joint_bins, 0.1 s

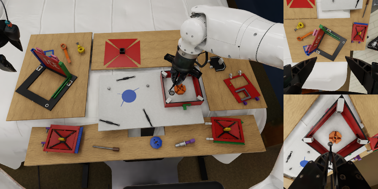R joints 31 -68 -51 -79 -137 19 -67, 441 -115 121, -13 12 -98, -65 -76 0, 7. L joints -45 -56 82 -53 -59 -13 -80, 478 447 249, 0 0 -100, -100 -2 0, 83. Camera 89 34 735, 44 -2 -90, -4 -100 0

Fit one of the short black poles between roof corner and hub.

128 131 126 133 127 132 126 0 128 128 128 128 128 128 128 255
